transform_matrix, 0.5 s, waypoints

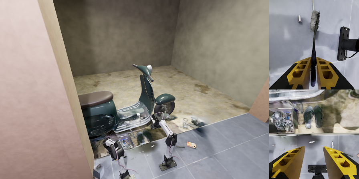R 336 -222 448, 36 0 -93, -1 -100 0, 46. L 221 293 255, -34 -38 -86, -92 -7 39, 10. Camera -652 376 1635, 83 -28 -49, -32 -95 0
right matrix: 0.933 -0.011 0.360 0.336 -0.011 -1.000 -0.002 -0.222 0.360 -0.002 -0.933 0.448; gripper: 0.046
left matrix: 0.207 -0.917 -0.342 0.221 -0.924 -0.068 -0.377 0.293 0.323 0.394 -0.861 0.255; gripper: 0.010

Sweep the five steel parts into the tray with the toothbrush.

right matrix: 0.933 -0.009 0.360 0.336 -0.010 -1.000 0.000 -0.222 0.360 -0.003 -0.933 0.448
left matrix: 0.112 -0.906 -0.407 0.241 -0.948 0.025 -0.317 0.283 0.297 0.422 -0.857 0.263; gripper: 0.000
